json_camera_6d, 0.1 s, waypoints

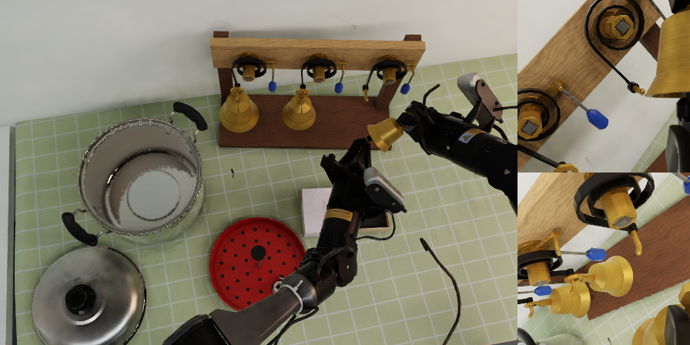R 244 -81 825, -40 -34 85, 67 52 52, 11. L 175 -42 865, 30 -84 44, 66 52 54, 6. Camera 987, 0 -34 -94
{"right": {"position": [0.244, -0.081, 0.825], "rotation": [0.621, -0.784, -0.024, 0.675, 0.519, 0.525], "gripper": 0.011}, "left": {"position": [0.175, -0.042, 0.865], "rotation": [0.689, -0.129, -0.713, 0.658, 0.522, 0.542], "gripper": 0.006}}

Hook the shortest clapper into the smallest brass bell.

{"right": {"position": [0.246, -0.084, 0.822], "rotation": [0.625, -0.779, -0.039, 0.673, 0.513, 0.533], "gripper": 0.000}, "left": {"position": [0.168, -0.042, 0.874], "rotation": [0.717, -0.161, -0.678, 0.639, 0.538, 0.549], "gripper": 0.000}}
